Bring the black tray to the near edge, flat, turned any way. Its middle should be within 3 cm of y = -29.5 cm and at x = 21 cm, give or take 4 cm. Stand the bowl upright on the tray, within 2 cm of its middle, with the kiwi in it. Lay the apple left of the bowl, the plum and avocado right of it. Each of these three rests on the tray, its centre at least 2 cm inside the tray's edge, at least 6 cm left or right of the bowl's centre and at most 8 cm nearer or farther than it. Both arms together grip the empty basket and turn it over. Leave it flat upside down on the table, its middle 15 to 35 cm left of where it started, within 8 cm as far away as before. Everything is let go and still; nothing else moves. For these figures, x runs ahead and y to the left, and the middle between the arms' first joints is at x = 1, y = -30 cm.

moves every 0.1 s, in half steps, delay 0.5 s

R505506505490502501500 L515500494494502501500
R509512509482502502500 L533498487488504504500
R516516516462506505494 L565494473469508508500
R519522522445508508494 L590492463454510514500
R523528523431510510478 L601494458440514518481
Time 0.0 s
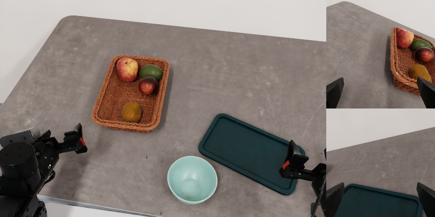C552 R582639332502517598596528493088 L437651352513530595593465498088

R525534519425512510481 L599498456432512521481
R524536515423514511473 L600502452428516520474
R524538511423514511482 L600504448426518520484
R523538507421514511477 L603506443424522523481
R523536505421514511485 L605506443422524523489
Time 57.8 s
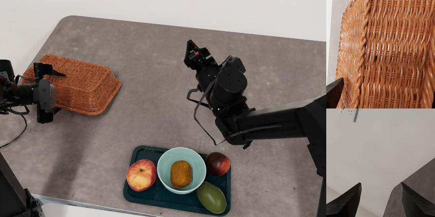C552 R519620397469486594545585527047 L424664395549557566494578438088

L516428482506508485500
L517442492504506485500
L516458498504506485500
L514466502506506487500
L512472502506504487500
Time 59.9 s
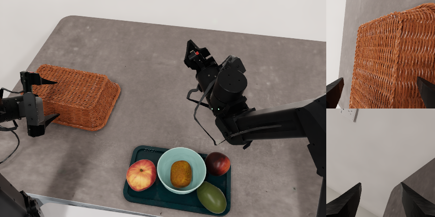C552 R519620397469486594545585527047 L424653380553551568498581441088

L498488482
L499498492
hold
hold
hold
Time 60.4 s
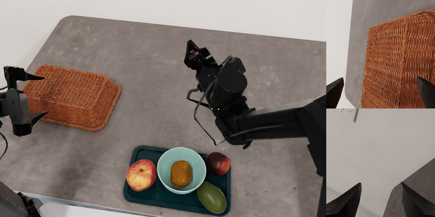C552 R519620397469486594545585527047 L421643374553550568498581442088

hold
hold
hold
hold
hold
hold
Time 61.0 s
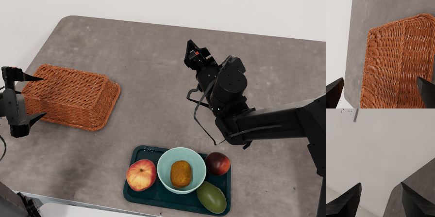C552 R519620397469486594545585527047 L421643373553550568498581441088

hold
hold
hold
hold
hold
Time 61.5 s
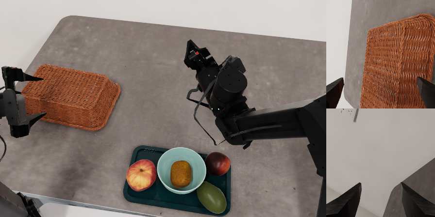C552 R519620397469486594545585527047 L421643373554551568498581441088

done
